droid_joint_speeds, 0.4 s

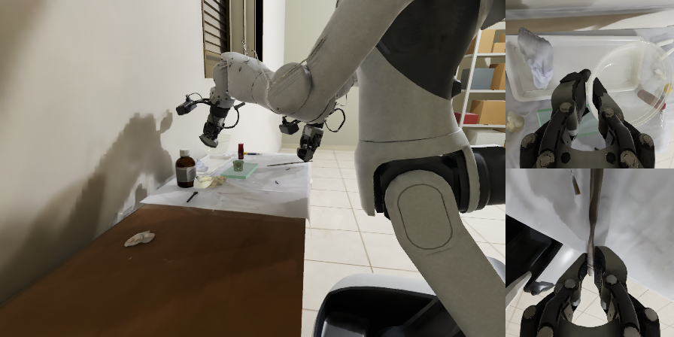R joints -52 -29 12 -133 -44 33 65, 217 -150 27, 18 16 -97, 66 -75 0, 8. L joints 47 -95 -52 -74 65 44 -71, 515 -23 87, 41 -18 -89, 8 -97 23, 2. Camera 54 818 279, 33 -90 -28, -94 -34 0

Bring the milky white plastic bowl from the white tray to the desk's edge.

[0.00, 0.00, 0.00, 0.00, 0.00, 0.00, 0.00, 1.00, 0.26, 0.31, 0.02, -0.71, 0.16, -0.03, -0.45, 1.00]
